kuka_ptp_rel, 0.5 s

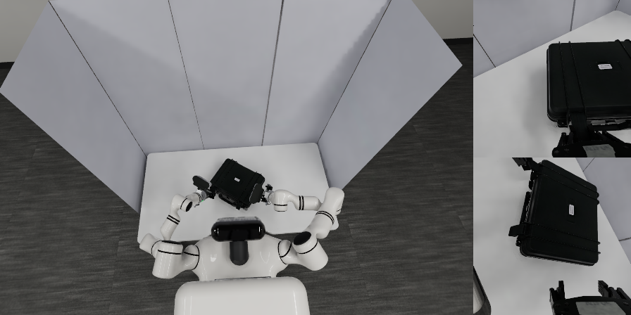R joints 43 80 -142 -120 34 80 20, 353 -164 213, 47 6 -88, 82 -41 41, 60. L joints -19 -106 109 95 -33 -61 3, 401 132 145, 48 -32 -82, -55 -84 1, 22. Camera -132 10 1512, 48 -2 -88, -5 -100 0

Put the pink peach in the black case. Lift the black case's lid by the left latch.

R: GRIP(61.4)
L: PTP_REL {A1 2.16, A2 -0.68, A3 1.01, A4 -1.46, A5 0.60, A6 3.90, A7 1.55}
L: GRIP(47.0)
